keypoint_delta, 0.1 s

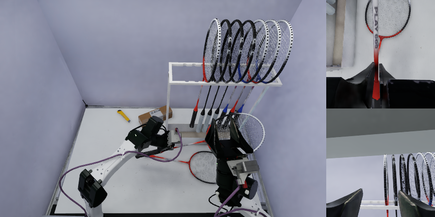R 197 488 334, -4 -81 58, 99 3 11, 55. L 65 874 442, 83 56 9, 2 12 -99, 7. Camera 1129, 1 78 62, 100 -2 0

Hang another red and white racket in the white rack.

R493504492493496494502494494 L495461499517471519516469505
